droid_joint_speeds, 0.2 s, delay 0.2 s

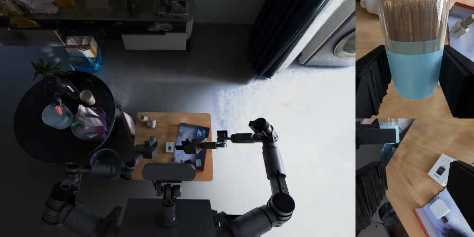R joints 24 60 -35 -68 58 -10 68, 379 -52 192, 13 77 -63, 57 -58 -58, 58. L joints 17 60 -11 -86 14 55 -109, 400 134 141, 60 -31 -74, -16 -95 27, 41. Camera 63 -20 1529, 35 -1 -94, 2 -100 1

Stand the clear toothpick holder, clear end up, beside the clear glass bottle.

[0.02, 0.05, -0.09, 0.05, 0.00, -0.09, 0.16, 0.20, 0.00, -0.05, 0.03, -0.02, 0.05, -0.09, 0.03, 1.00]
